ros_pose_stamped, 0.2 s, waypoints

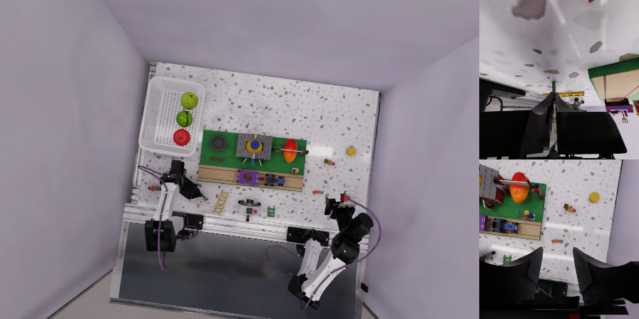R 206 -336 237, 75 12 -66, 15 -99 0, 53. L 138 239 29, -17 -31 -93, 89 -46 -1, 5. Camera 274 52 1429, 4 1 -100, 13 -99 -1
right_pose: {position: {x: 0.2065, y: -0.3359, z: 0.2373}, orientation: {x: -0.907, y: -0.069, z: -0.413, w: 0.033}}
right_gripper: {position: 0.0535}
left_pose: {position: {x: 0.1377, y: 0.2393, z: 0.0293}, orientation: {x: 0.840, y: 0.511, z: -0.157, w: 0.090}}
left_gripper: {position: 0.0047}

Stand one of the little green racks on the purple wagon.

right_pose: {position: {x: 0.2066, y: -0.3355, z: 0.2380}, orientation: {x: -0.909, y: -0.067, z: -0.409, w: 0.036}}
left_pose: {position: {x: 0.1357, y: 0.2401, z: 0.0553}, orientation: {x: 0.837, y: 0.516, z: -0.156, w: 0.090}}
left_gripper: {position: 0.0000}
